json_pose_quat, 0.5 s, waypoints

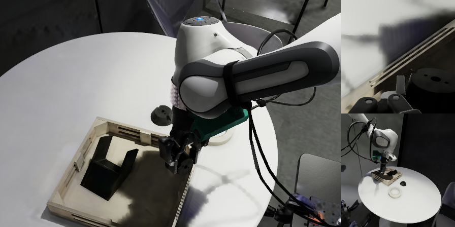R 499 -13 121, -2 33 -94, 57 78 26, 54. Camera 385 450 884, 19 -61 -77, -95 -30 0
{"arm": {"position": [0.499, -0.013, 0.121], "rotation": [0.058, -0.292, -0.942, -0.157], "gripper": 0.054}}

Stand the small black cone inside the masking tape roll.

{"arm": {"position": [0.480, -0.142, 0.110], "rotation": [0.315, -0.423, -0.809, -0.262], "gripper": 0.013}}
